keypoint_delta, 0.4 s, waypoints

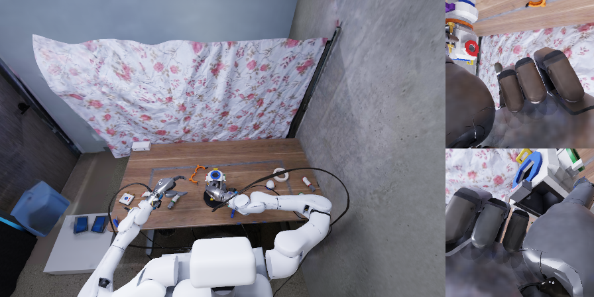R -34 1032 604, 0 29 96, 100 0 0, 89, tips -57 -105 237, -61 -211 242, -20 -140 138, -1 -142 133, 16 -149 128. L -220 1014 567, 61 76 25, -16 -19 97, 71, tips -95 123 213, -96 209 218, -43 152 124, -25 150 119, -8 162 111. Camera 1284, 1 76 65, 100 -1 0

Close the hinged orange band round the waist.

R497456477485502494492529495t500500500i500500500 L495531537489509501496504491t500500500i500500500m500500500
